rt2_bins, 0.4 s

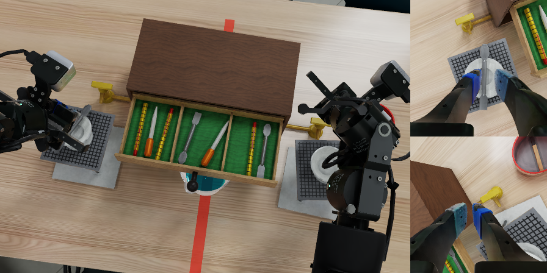R 395 -196 153, 53 2 -85, -53 -78 -34, 5. L 305 223 180, 46 -20 -86, -40 -92 0, 14. Camera 66 -31 899, 31 5 -95, 16 -99 0

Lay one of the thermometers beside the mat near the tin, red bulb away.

0 87 190 139 84 141 202 232 128 128 128 128 128 128 218
